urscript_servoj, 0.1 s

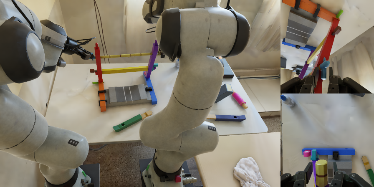R joints -11 2 4 -119 1 122 78, 555 -273 267, 1 1 -100, -100 -8 -1, 44. L joints -20 -16 19 -145 -61 143 -77, 520 109 291, 42 -59 -70, 82 57 1, 25. Camera -317 -1 922, 66 -13 -74, -12 -99 7
servoj([-0.1952, 0.0338, 0.0680, -2.0820, 0.0206, 2.1235, 1.3608]) # right
rq_move(128) # right
servoj([-0.3442, -0.2722, 0.3362, -2.5282, -1.0733, 2.4958, -1.3356]) # left
rq_move(184) # left

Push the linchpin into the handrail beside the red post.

servoj([-0.1985, 0.0051, 0.0655, -2.0501, 0.0203, 2.0632, 1.3326]) # right
rq_move(130) # right
servoj([-0.3131, -0.3468, 0.3373, -2.5346, -0.9695, 2.4561, -1.4216]) # left
rq_move(182) # left
